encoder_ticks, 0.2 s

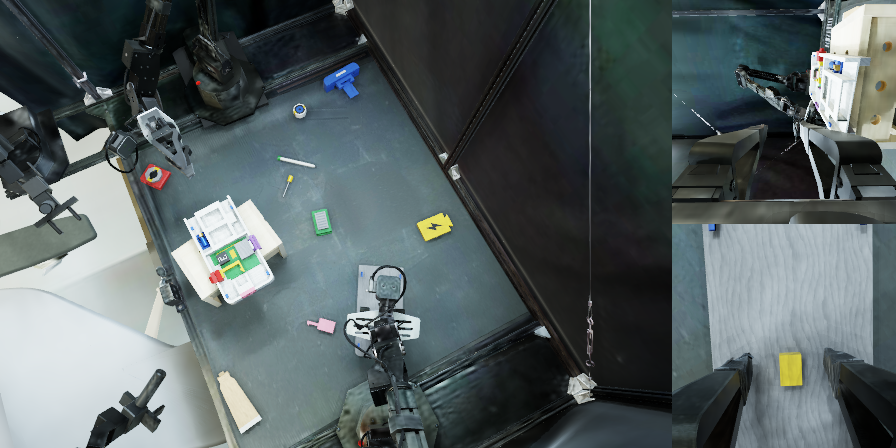R joints -22 -21 69 -12 16 21, 98 -247 26, 21 38 -90, 86 -50 -1, 42. L joints -65 -13 61 105 74 -48, -148 168 230, 6 -100 -2, 1 2 -100, 30. Camera -40 -298 1037, 13 27 -95, 90 -44 0
1799,1810,2828,1910,2231,2284,42,1311,1895,2739,3240,2893,1497,30

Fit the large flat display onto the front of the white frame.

1802,1840,2830,1879,2224,2306,40,1311,1895,2739,3240,2893,1497,30
